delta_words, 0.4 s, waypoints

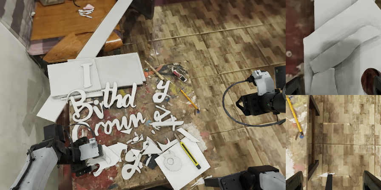R 373 598 257, -10 91 41, 97 0 24, 68. L -204 776 93, 44 89 9, 29 -5 -95, 85. Camera 803, 0 90 43, 100 0 0

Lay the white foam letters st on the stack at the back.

R right 0 close 1 L right 3 up 44 away 5 cw 1 tipright 1 open 1
